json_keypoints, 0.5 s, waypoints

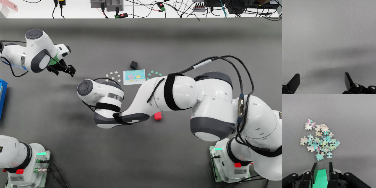R 243 132 59, 8 -10 -99, -6 -99 10, 27. L 459 396 83, 0 0 -100, -14 -99 0, 89. Camera -80 -29 1024, 40 -3 -92, -3 -100 2
{"right": {"points": [233.7, 144.8, 178.4, 244.3, 155.7, 57.0, 241.3, 108.8, 61.7]}, "left": {"points": [458.9, 395.8, 202.7, 451.1, 341.6, 82.8, 466.4, 449.8, 82.7]}}

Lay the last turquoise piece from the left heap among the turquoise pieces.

{"right": {"points": [243.3, 152.4, 154.9, 255.8, 164.5, 33.8, 242.4, 118.8, 37.3]}, "left": {"points": [459.0, 396.0, 202.9, 451.1, 341.8, 83.0, 466.4, 449.9, 82.8]}}
